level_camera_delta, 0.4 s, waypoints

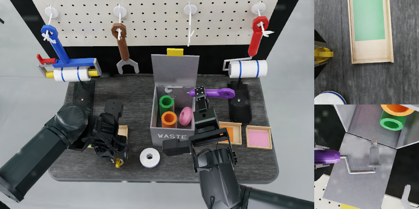R 93 653 427, -7 9 99, -31 -95 7, 22. L -171 826 304, 0 100 1, 100 0 -7, 26. Camera 865, -5 85 52, 100 5 0

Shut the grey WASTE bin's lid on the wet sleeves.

R500501497499499507478 L500490499500500500506
